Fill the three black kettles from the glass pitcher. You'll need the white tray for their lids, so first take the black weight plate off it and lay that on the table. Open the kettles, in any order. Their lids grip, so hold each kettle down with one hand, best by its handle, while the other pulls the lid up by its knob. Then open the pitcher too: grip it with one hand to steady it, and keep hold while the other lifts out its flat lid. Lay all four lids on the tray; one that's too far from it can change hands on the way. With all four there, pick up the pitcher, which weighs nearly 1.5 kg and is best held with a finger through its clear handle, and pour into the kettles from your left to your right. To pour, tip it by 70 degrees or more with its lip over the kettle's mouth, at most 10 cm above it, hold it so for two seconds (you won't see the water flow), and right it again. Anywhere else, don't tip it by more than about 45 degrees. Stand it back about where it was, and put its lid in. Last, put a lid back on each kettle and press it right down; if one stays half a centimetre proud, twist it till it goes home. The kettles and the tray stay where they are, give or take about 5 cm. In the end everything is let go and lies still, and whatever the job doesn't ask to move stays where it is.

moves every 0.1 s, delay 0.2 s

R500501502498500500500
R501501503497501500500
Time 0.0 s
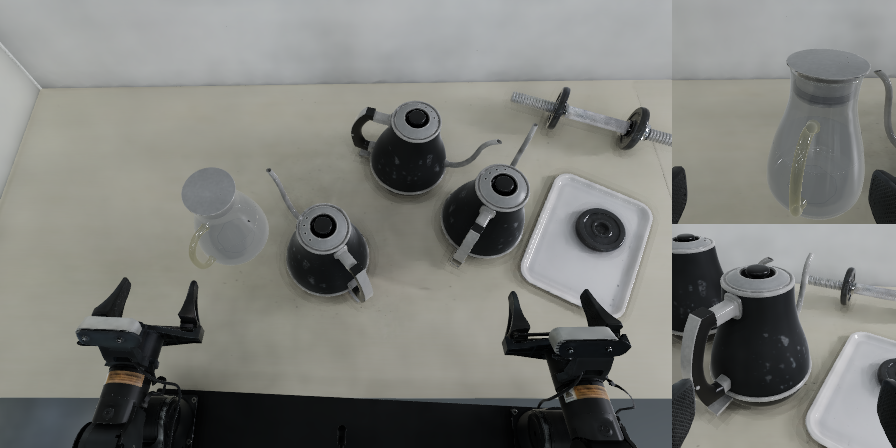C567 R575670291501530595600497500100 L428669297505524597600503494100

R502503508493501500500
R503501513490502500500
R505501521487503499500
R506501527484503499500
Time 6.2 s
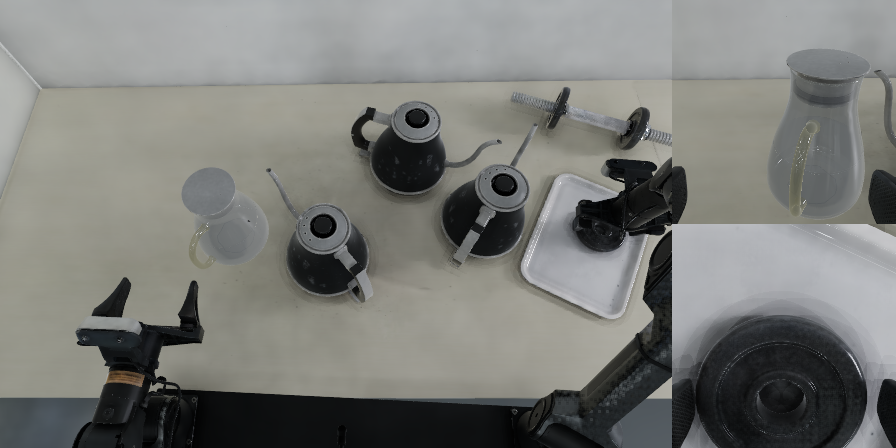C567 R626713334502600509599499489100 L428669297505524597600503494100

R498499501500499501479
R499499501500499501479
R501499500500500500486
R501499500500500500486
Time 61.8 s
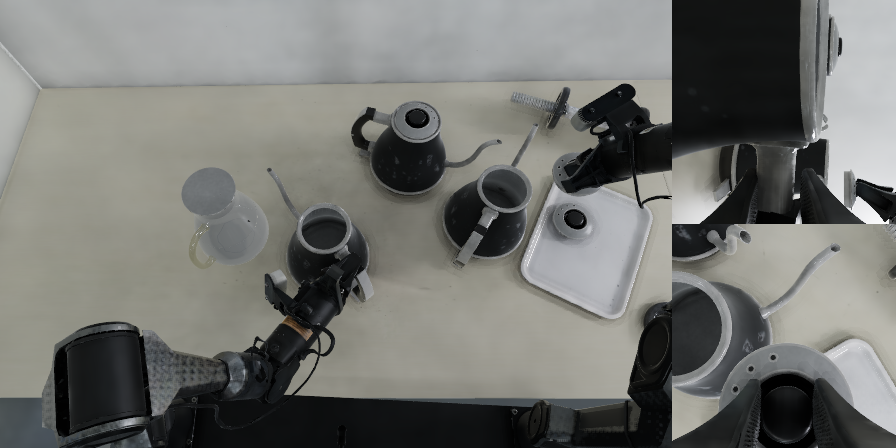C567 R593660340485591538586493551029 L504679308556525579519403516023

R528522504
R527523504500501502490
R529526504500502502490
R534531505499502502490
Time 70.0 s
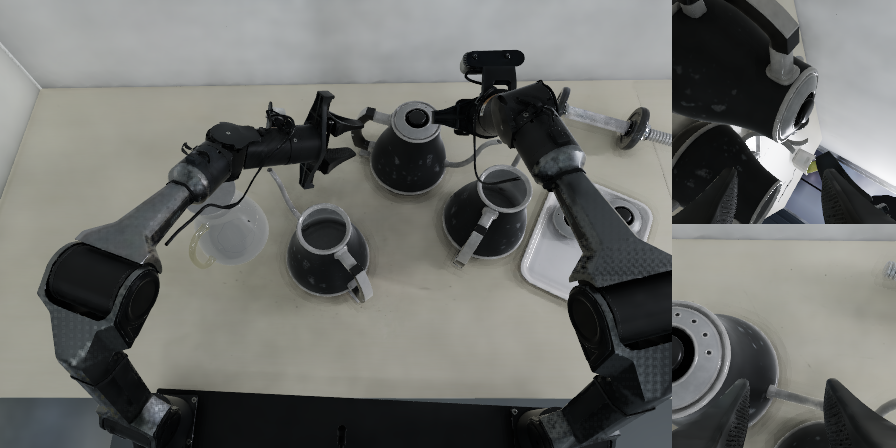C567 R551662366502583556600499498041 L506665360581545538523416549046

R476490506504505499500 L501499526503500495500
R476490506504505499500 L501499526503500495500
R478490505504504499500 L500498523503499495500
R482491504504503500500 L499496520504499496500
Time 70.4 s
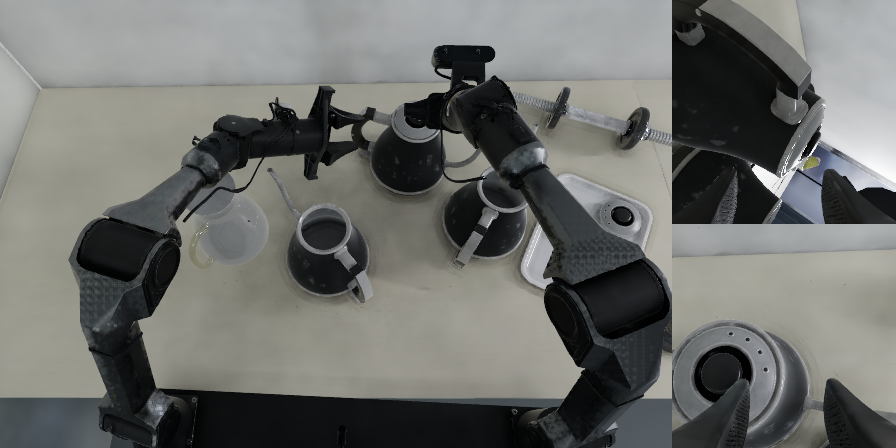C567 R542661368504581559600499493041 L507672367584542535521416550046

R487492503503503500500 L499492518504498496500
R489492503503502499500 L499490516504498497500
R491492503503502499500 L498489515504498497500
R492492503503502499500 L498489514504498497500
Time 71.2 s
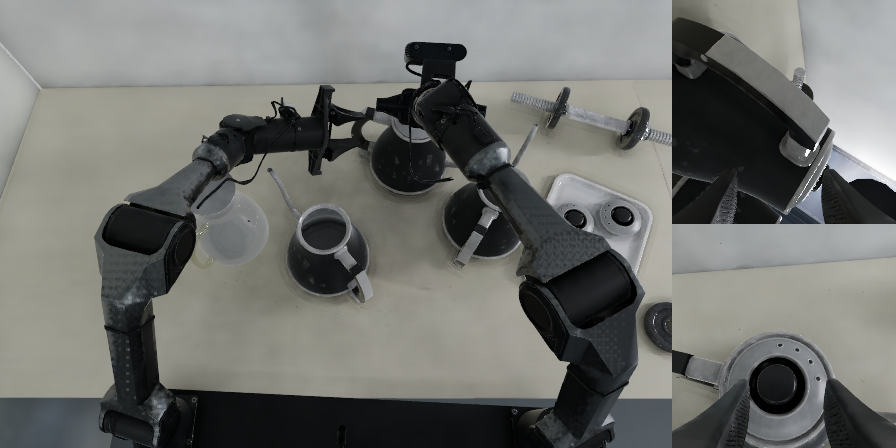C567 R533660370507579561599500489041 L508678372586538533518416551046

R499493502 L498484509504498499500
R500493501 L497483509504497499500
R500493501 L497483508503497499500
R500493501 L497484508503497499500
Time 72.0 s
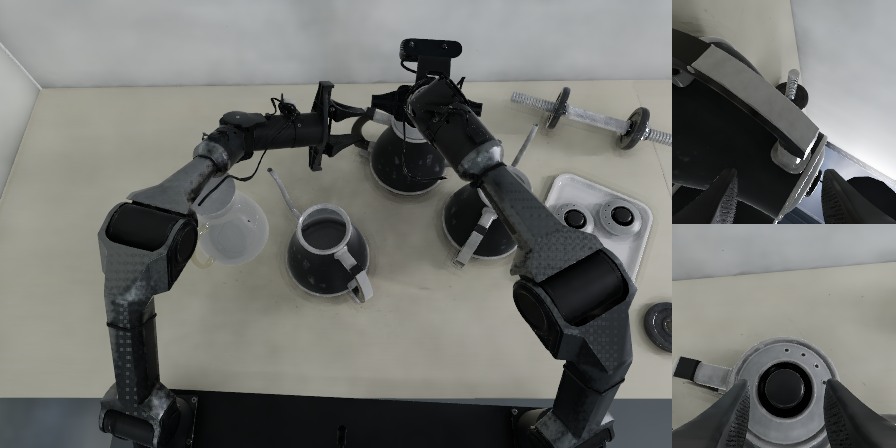C567 R532659370508578562599499488041 L508676374587536534516414549046

hold
hold
hold
hold
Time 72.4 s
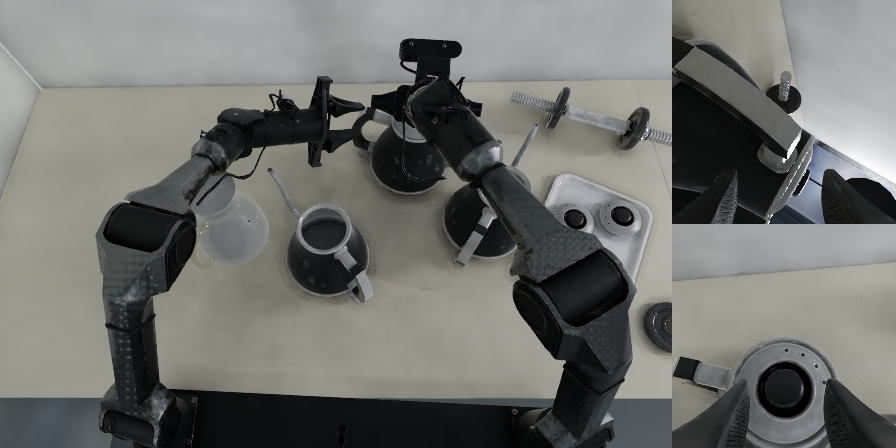C567 R532659370508578562599499488041 L507675375586536535516414549046

L504502502
L508503505
L515507508
L519513509
L522516507
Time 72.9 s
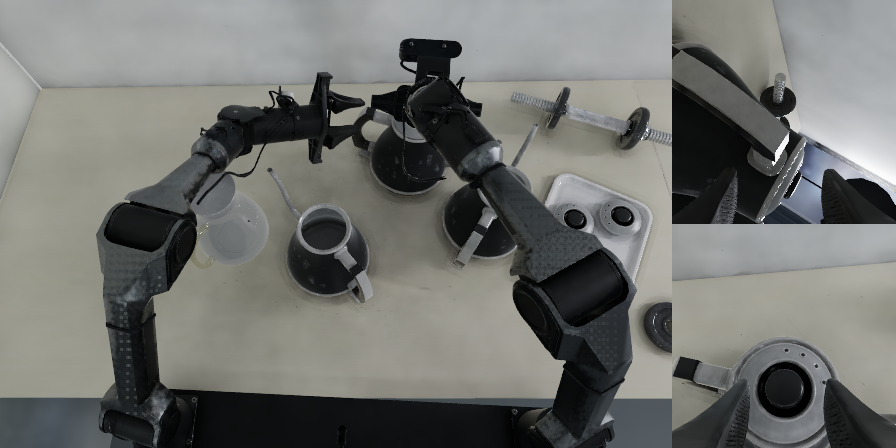C567 R532659370508578562599499488041 L508673378586534537514413547046

L517515503
L514513501
L512513501
L513513501
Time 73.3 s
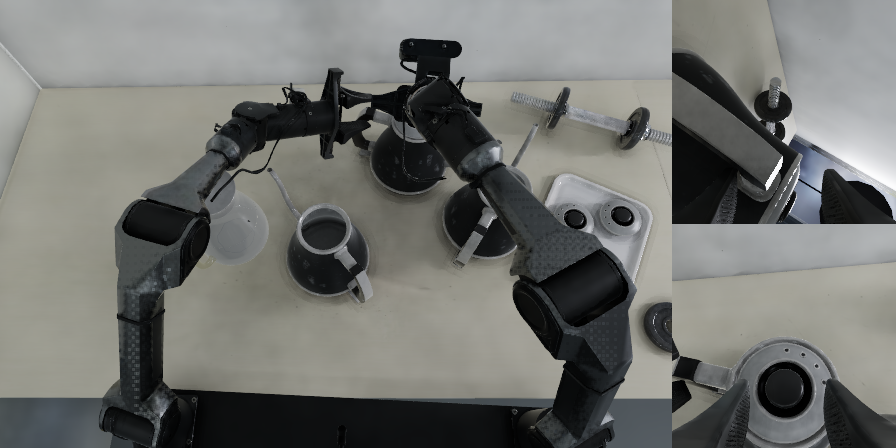C567 R532659370508578562599499488041 L513675380587534537513413548046

L511513500
L511513499
L510513499
L510512499
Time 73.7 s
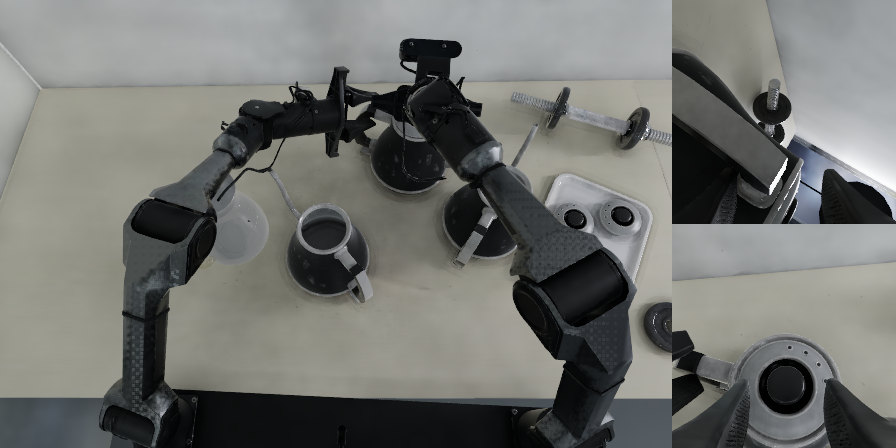C567 R532659370508578562599499488041 L515676382586534537513413548046

L508512498
L506511498
L504510497
L504510497
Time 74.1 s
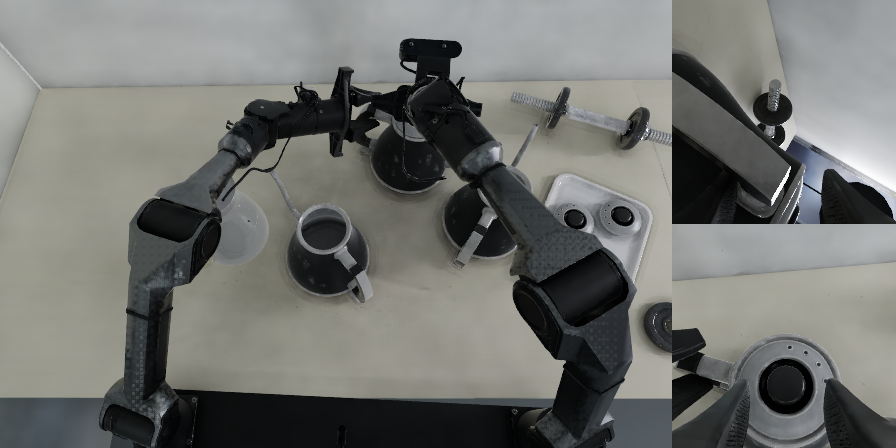C567 R532659370508578562599499488041 L517676382586534537513413548046

L504510497
L504510497
L503509497
L502505498
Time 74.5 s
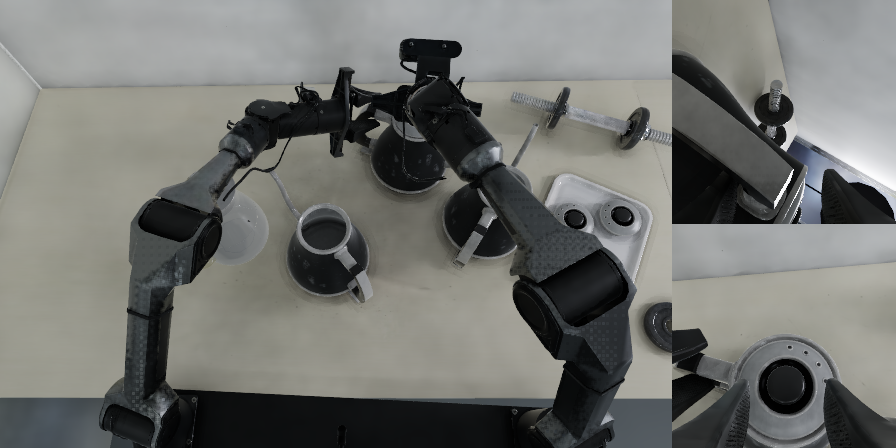C567 R532659370508578562599499488041 L517678382586535537514414549046

L501502499501500501460
L500501499501499500460
L500500499501500500468
L500501499501500501473
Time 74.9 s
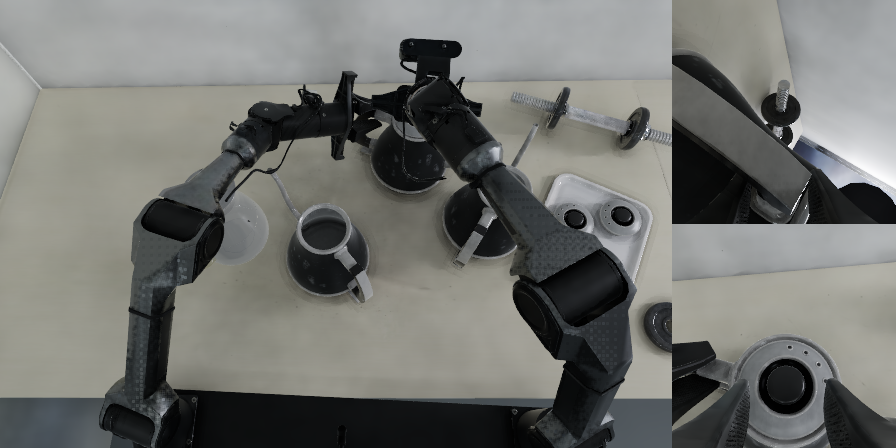C567 R532659370508578562599499488041 L518679382586535537514414549027

L500501499501501501473
L500501499501501501474
L500502499
L500505499
L500504499
L500504499
L500504499
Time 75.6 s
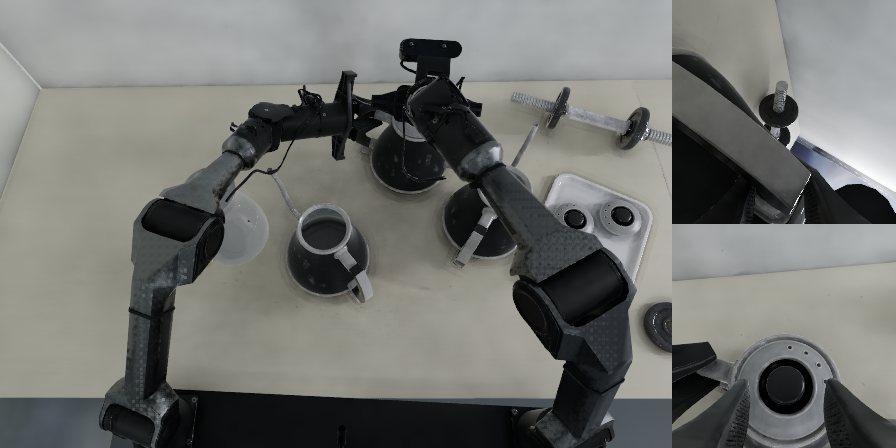C567 R532659370508578562599499488041 L518679382586535537514414549027

L500504499
L500504499
L500504499
L499504500
L499504500
L499503500
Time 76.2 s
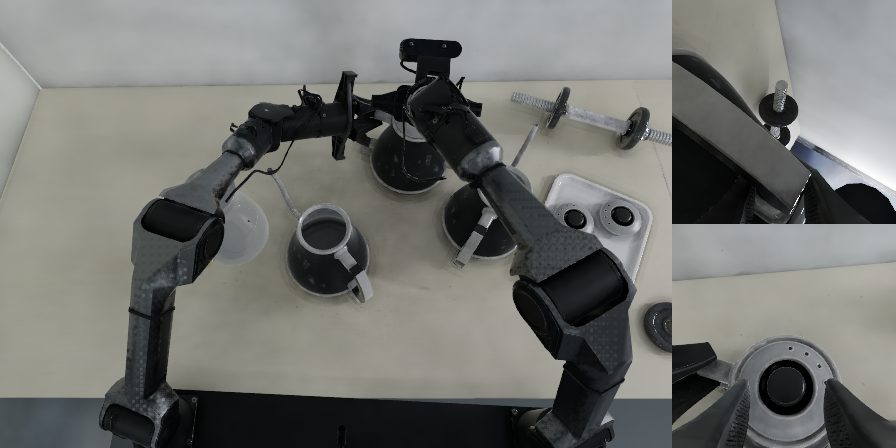C567 R532659370508578562599499488041 L518679382586535537514414549027

L499503500
L499503500
L499503500
L499503500
L499503500
L499503500
L500502500
L500502500
L499502500
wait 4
R500504502
R500507503
R501517506
R501527509
R500531510
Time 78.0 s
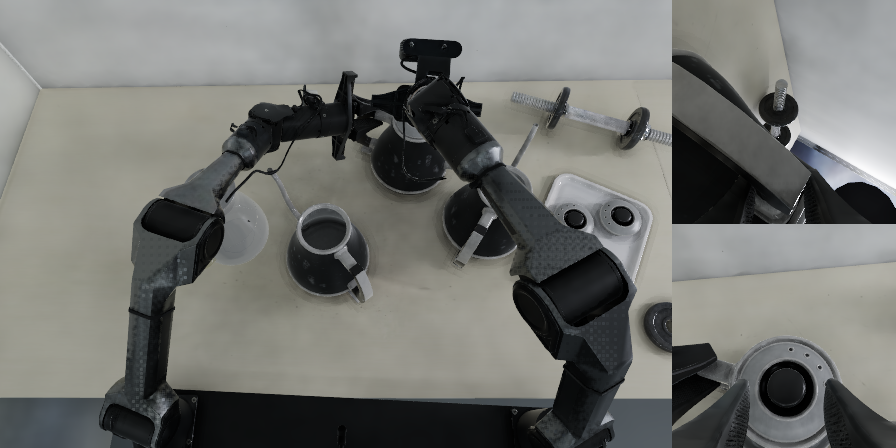C567 R532659370508578562599499488041 L518678381586535537514413548027

R501532510
R502528509
R503523508
R503520508
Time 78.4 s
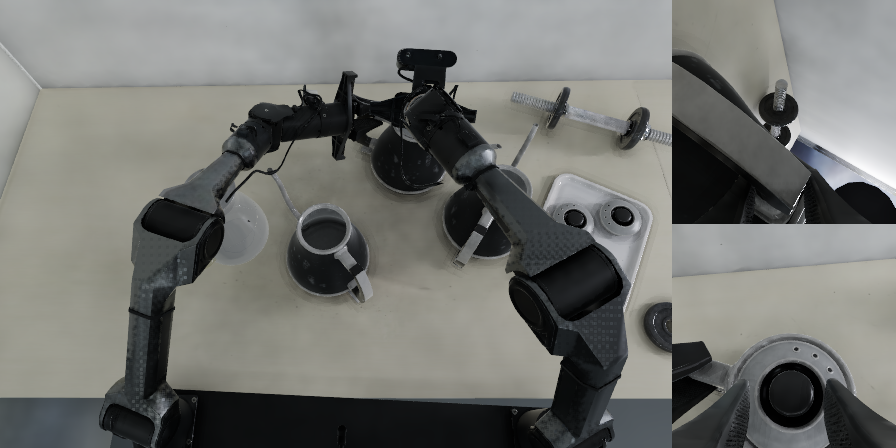C567 R532666372508578563599500488041 L518678381586535537514413548027

R502519507
R502516505
R502513504
R502511503
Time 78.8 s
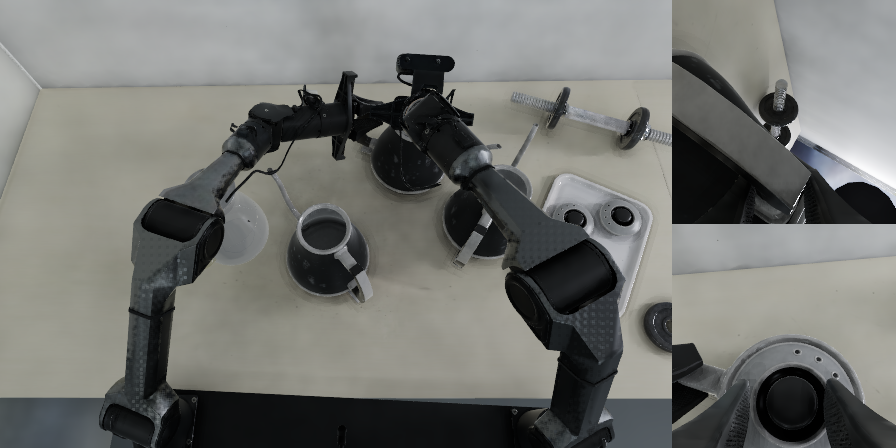C567 R532670374508577563599500488041 L518678381586535537514413548027

R502510503
R503509503
R503509502
R502508502
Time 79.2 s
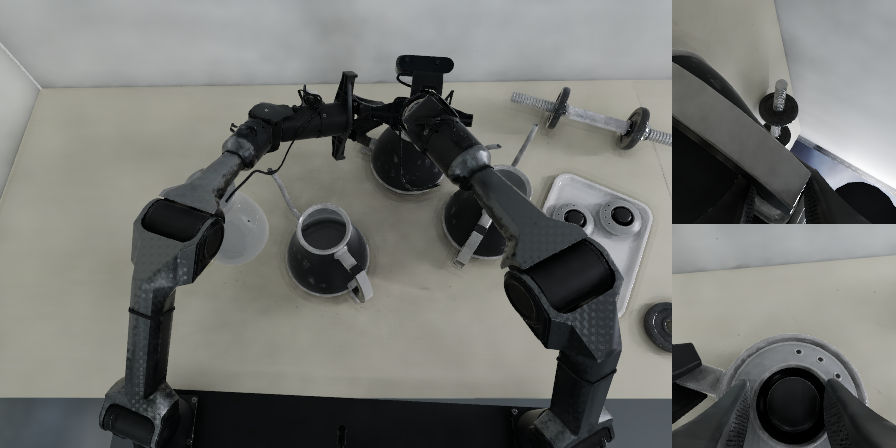C567 R532671374508577563599500488041 L518678381586535537514413548027

R501506501
R501504500500500500460
R500504500500500500460
R499504499499500500471
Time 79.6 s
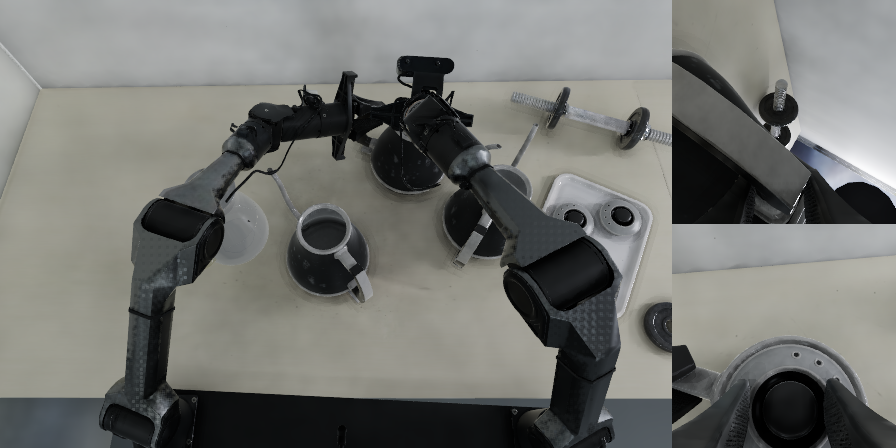C567 R533671375508577563599499488029 L518679382586535537514413548027

R500504499499500500471
R499504499499500500471
R500502499
R500501499
R500500499
R500499499
R500497499
R499495499
R500494499
R500492499
R500490499
R499489498
R500487498
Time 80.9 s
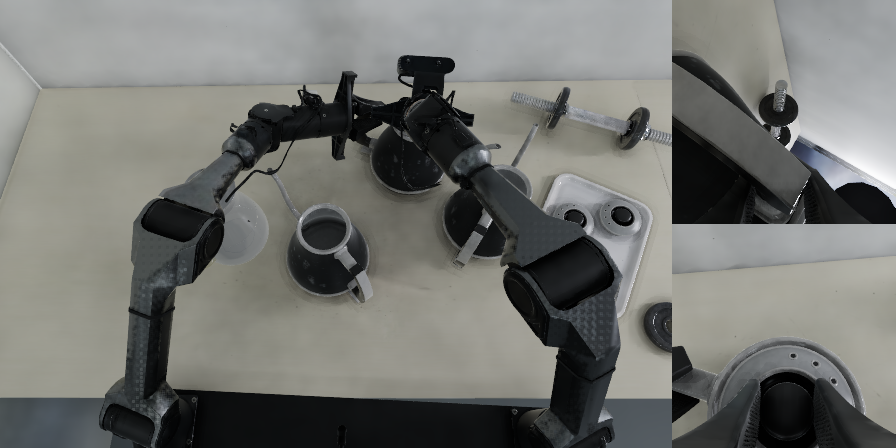C567 R533671375508577563599499488029 L518679382586535537514413548027

R500484498
R500476499
R500468499
R500460499
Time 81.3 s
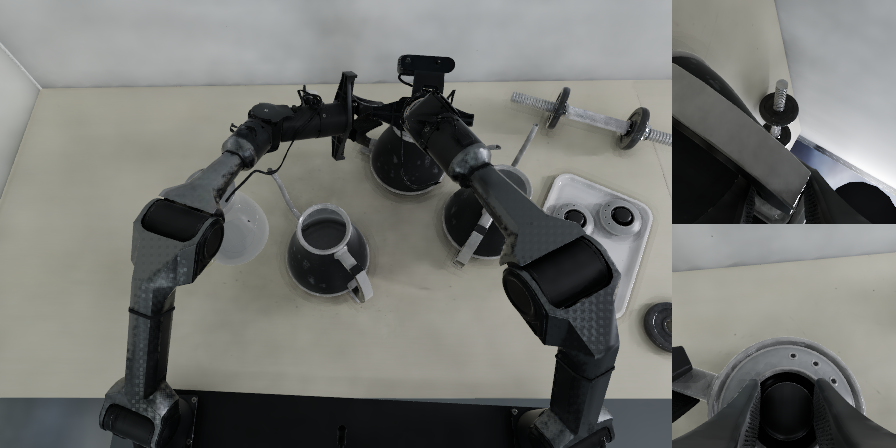C567 R533671374508579561599499487029 L518679381586535536514413548027

R500451499503499500490
R500453499505498501490
R500454500507497501490 L499500503
R499456502508497501490 L499500503
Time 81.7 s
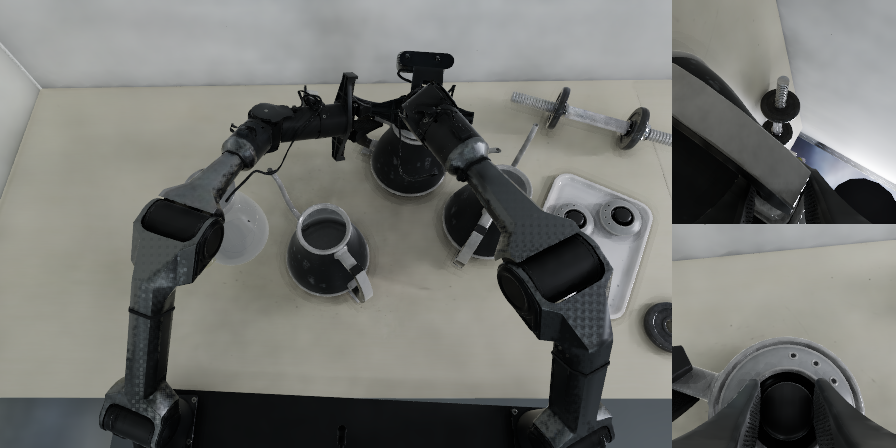C567 R533670373510582556599497486029 L518679380587534535515413547027

R499463502507499502490 L499500502
R500474501504499501490 L499500502
R500478500503499501490 L499500502
R500481499503499501490 L499500502
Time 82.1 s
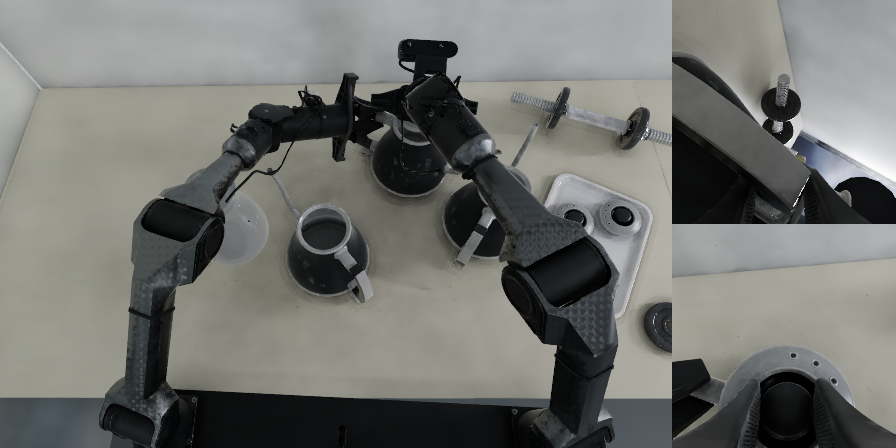C567 R533664374508579560599499488029 L518679380587534535515413547027

R500487499 L499500502
R500494500 L499500502
hold
hold
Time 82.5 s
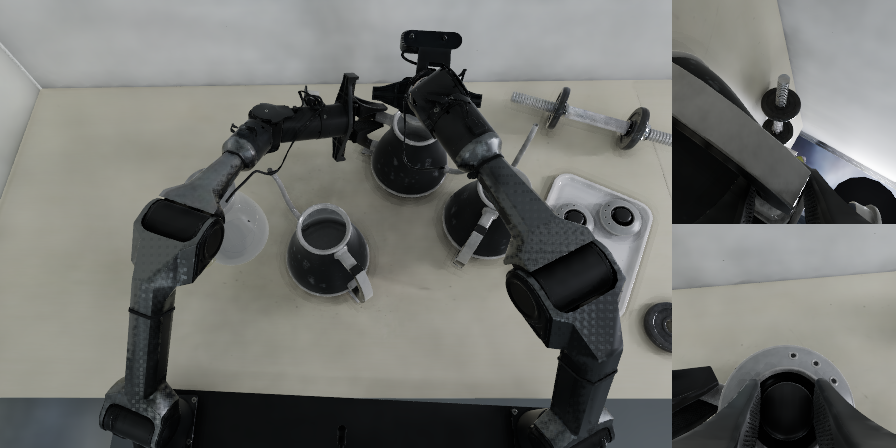C567 R533658374507577563599500489029 L518679380587534535515413547027

R500502500
R500502500
R500502500
hold
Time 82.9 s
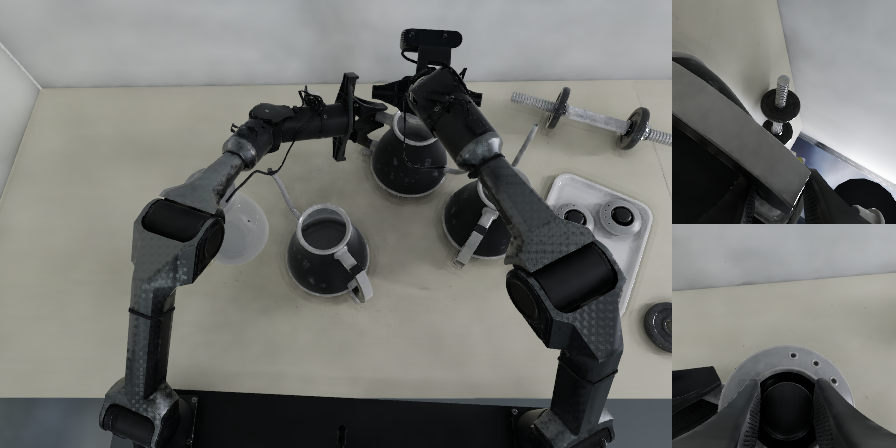C567 R533658374507578563599500489029 L519679381587535535515413548027

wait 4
R505500499
R510499498500501500490
R524497495499503500490
R535492492500503500490
R541490490501504500490
R542491490502503500490
R541493490502503501490
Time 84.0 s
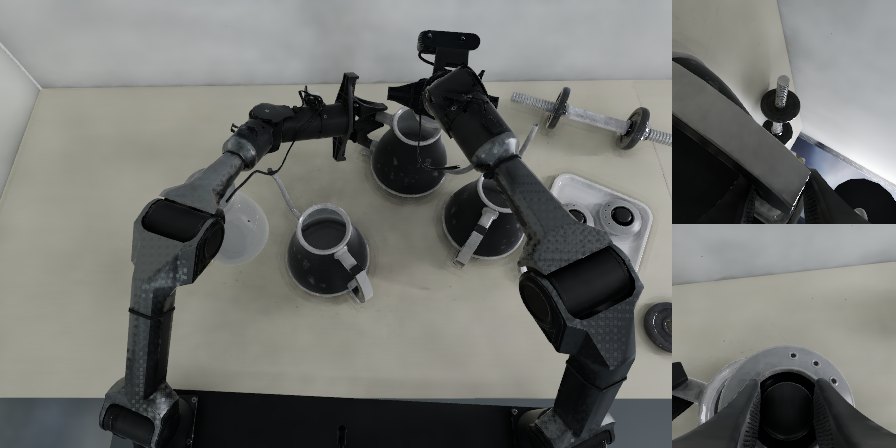C567 R545657371511579560599499483029 L519679381587535535515413548027

R527495494
R527496494501501501490
R530497492501501501490
R537499490501502500490
